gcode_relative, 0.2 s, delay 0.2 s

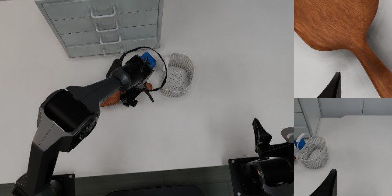R 108 -299 305, 87 5 -49, 4 -100 -3, 100. L 312 29 46, 10 7 -99, 86 -51 5, 86. Camera -1 19 928, 30 -3 -95, -10 -100 0

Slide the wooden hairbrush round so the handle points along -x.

T2 G91 G1 X-25.3 Y5.4 Z0.0 A1.1 B1.0 C-7.2 S85.1
